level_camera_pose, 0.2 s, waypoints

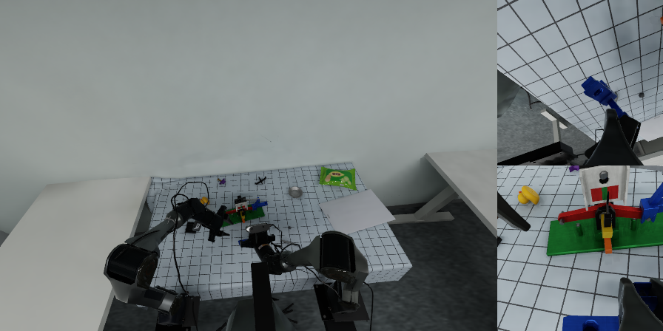R -7 840 353, -31 59 75, 95 19 24, 14. L -110 803 356, 52 85 5, 30 -24 92, 40. Camera 984, -2 75 66, 100 3 0
R498710338469559575595519524014 L473701339552585505530476592040

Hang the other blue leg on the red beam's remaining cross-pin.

R498709338469557576595520523000 L474705336556583500513492599040
